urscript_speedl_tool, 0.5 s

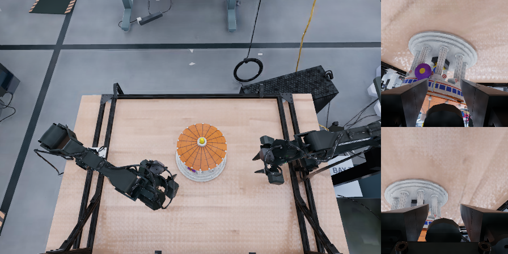R 239 890 227, -60 80 -9, 4 -8 -100, 47. L -105 905 204, 55 69 47, -77 20 61, 47. Camera 1040, -2 91 41, 100 2 0

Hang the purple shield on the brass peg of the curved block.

speedl(in_tool([0.000, 0.000, 0.000, 0.00, 0.00, 0.00]), a=5) # right
rq_move(103) # right
speedl(in_tool([0.002, 0.026, -0.015, 0.12, 0.06, 0.12]), a=5) # left
rq_move(103) # left
